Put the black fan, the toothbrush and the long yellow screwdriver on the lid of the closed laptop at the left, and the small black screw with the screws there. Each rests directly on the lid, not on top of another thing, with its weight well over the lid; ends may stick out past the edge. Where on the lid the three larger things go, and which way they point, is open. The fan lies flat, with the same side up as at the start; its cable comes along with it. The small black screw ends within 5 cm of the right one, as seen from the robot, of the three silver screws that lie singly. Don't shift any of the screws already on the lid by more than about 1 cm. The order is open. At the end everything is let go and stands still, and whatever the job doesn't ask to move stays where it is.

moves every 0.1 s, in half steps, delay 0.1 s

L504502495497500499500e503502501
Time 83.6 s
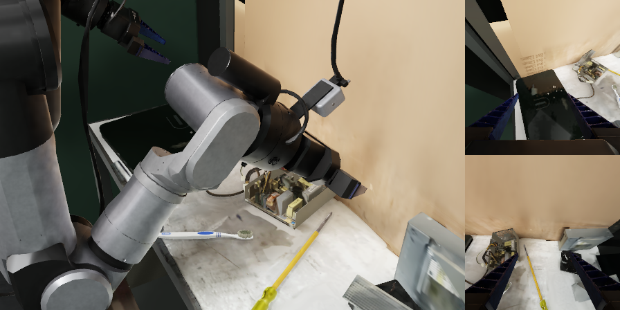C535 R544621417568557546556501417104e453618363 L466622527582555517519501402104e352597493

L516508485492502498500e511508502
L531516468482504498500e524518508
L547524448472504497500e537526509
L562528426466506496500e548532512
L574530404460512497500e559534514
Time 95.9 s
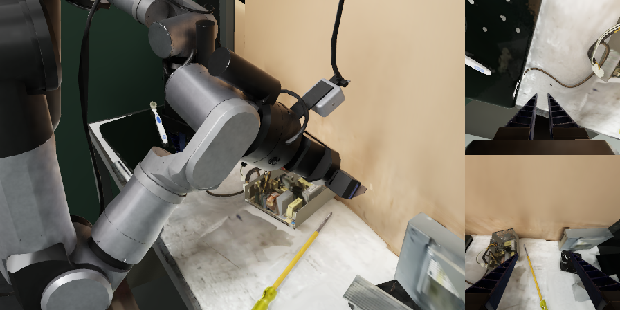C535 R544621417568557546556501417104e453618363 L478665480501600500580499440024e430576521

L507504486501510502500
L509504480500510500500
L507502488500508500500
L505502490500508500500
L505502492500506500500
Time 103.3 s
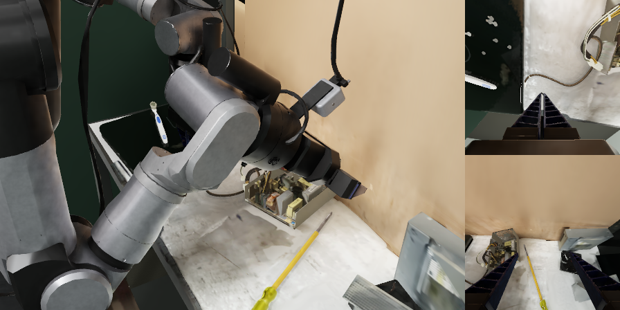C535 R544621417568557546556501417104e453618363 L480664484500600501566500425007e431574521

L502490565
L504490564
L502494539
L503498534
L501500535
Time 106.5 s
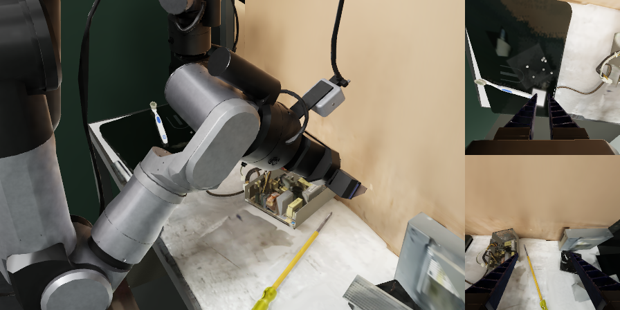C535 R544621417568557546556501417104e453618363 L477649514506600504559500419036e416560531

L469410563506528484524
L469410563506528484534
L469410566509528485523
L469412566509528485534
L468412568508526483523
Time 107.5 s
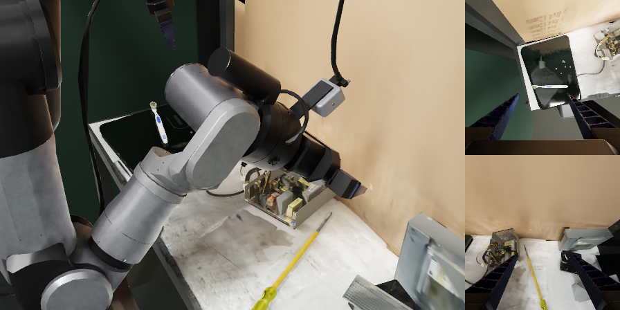C535 R544621417568557546556501417104e455618362 L466619537526596508529500404102e387536533

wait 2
R500502507500498500500e505498497
R502512529499492503500e521496489
R503524556500484507500e544490479
R501540568498478511500e561482470
R500558567494476516500e576474463
R504576550489480519500e585462459
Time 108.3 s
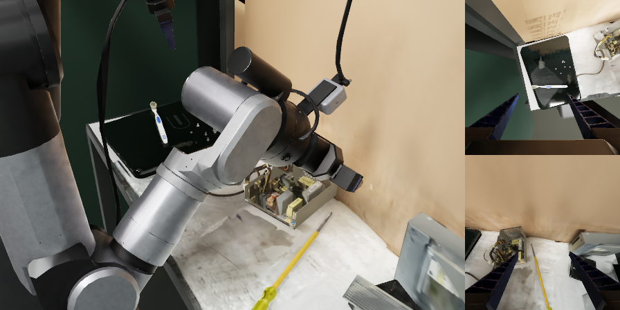C535 R544628428558561554565504424104e463615357 L466619536526596508528500404102e387535533

R513588520484488523500e590450456
R527596483479498526500e590440456
R545594445475508524500e585430459
R561582410475520521500e575426458
R574562386478528517500e563424461
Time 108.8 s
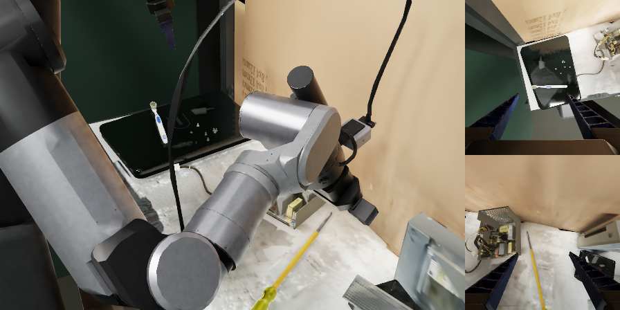C535 R551650426541580544566507425104e485601346 L466619536526596508528500404102e387535533

R579540375480532513500e550428467
R575520380484532508500e539436472
R560506401488526503500e526450478
R536502438493516500500e513470487
R512500478e504490495
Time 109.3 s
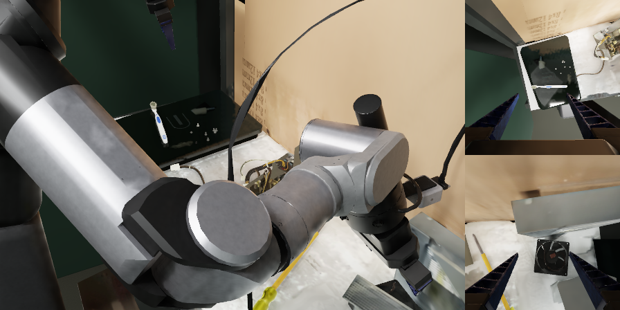C535 R569658397543588521543500410104e496585339 L466619536526596508528500404102e387535533

hold
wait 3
R502504499
R503510498499500503500
R505514497
R503510498
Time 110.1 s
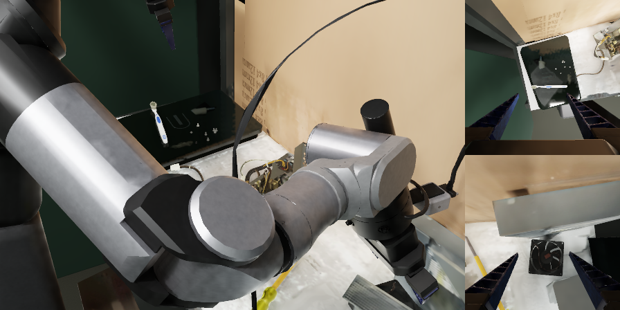C535 R569659396542588520543500410104e497584339 L466619536526596508528500404102e387535533

R502512499
R502514499499498503500
R501514497
R503510498
R503512501
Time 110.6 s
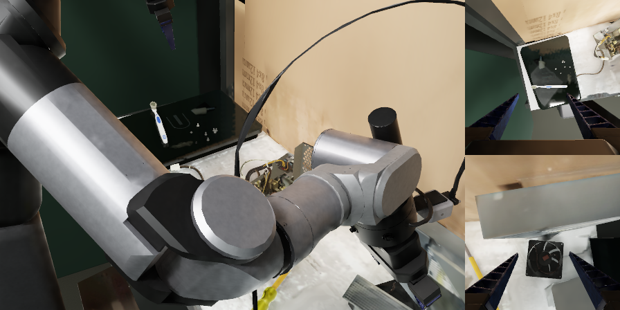C535 R570661395541589520543501410104e497585340 L466619536526596508528500404102e387535533

R503514498
R503514498499498503500
R503512498
R503510501
R503512501
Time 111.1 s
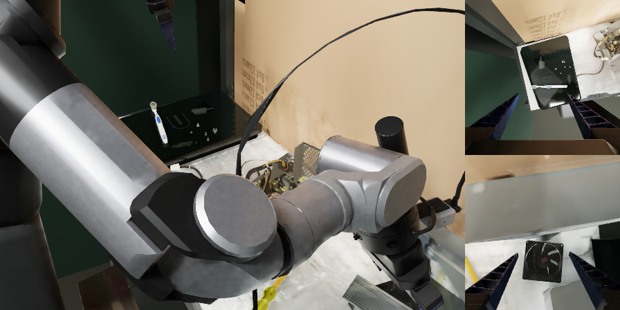C535 R571664395540590520544501410104e497586341 L466619536526596508528500404102e387535533

R503514501498500501500
R502512499
R500510500
R502512499
R503514501
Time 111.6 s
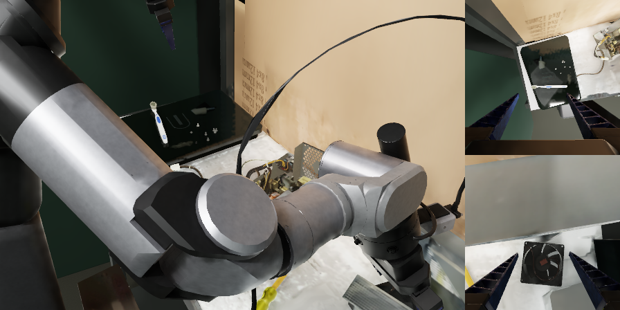C535 R571667394539590520543501410104e497587343 L466619536526596508528500404102e387535533

R500510500
R501508502
R501512502
R501514502
R501508502
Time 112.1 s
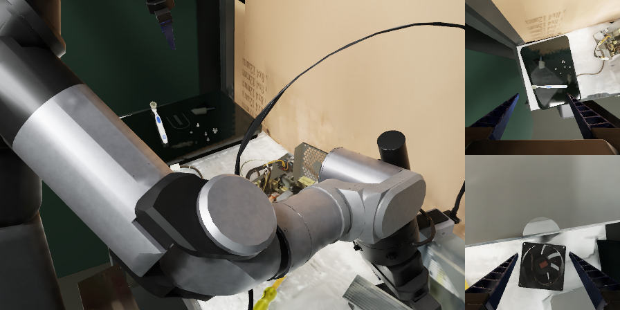C535 R571670394539590519543501410104e497588344 L466619536526596508528500404102e387535533

R501508502
R501510502
R501514502
R501508502
R500504500
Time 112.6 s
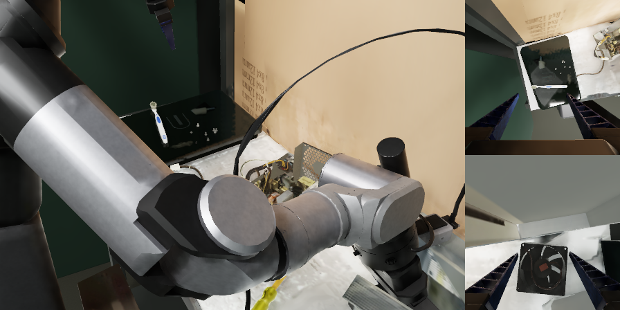C535 R572672394539590519543501410104e497588345 L466619536526596508528500404102e387535533

hold
hold
hold
R501500502500500500460
R500500500500500500460
R500500500500500500460
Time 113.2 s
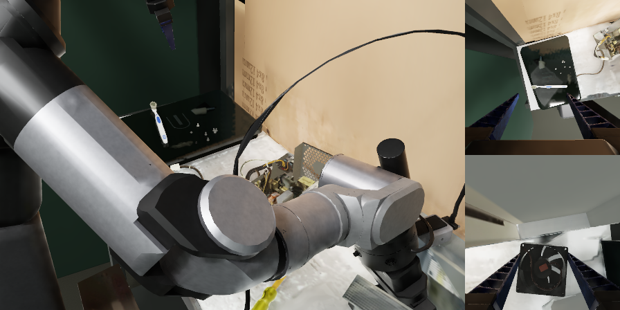C535 R572673394539590519543501410091e497589345 L466619536526596508528500404102e387535533

R500500500500500500460
R500500500500500500460
hold
R498490504
R496480505
R488466515
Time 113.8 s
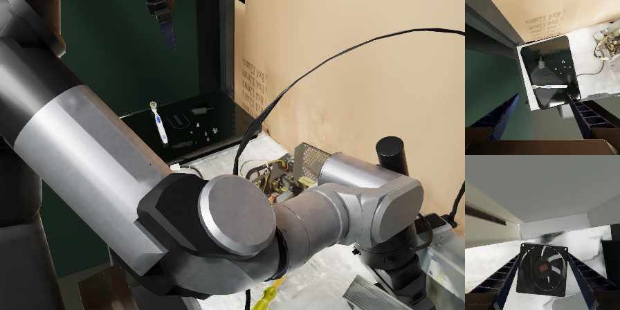C535 R571672395539590519544501410090e497588345 L466619536526596508528500404102e387535533

R480458525
R478466529
R484480520
R487490513
R489492509
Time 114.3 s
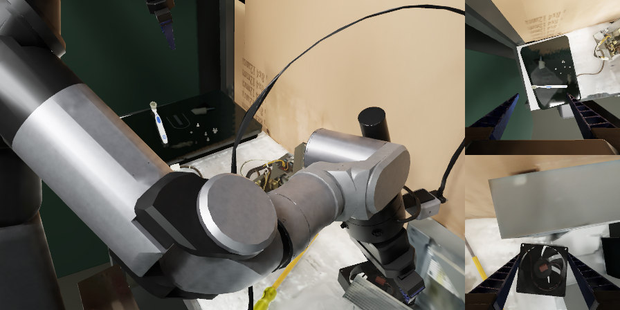C535 R567664401539590520544501410090e497587343 L466619536526596508528500404102e387535533

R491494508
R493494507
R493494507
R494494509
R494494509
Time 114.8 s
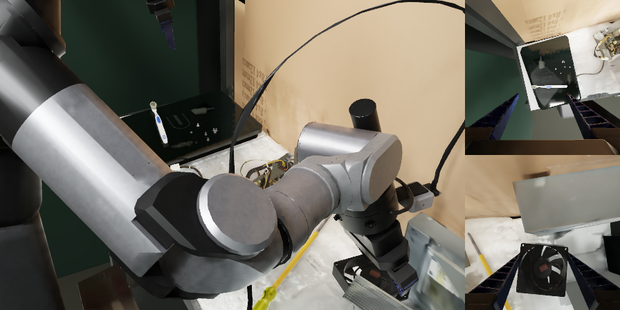C535 R565663403539590519544501410086e497587343 L466619536526596508528500404102e387535533

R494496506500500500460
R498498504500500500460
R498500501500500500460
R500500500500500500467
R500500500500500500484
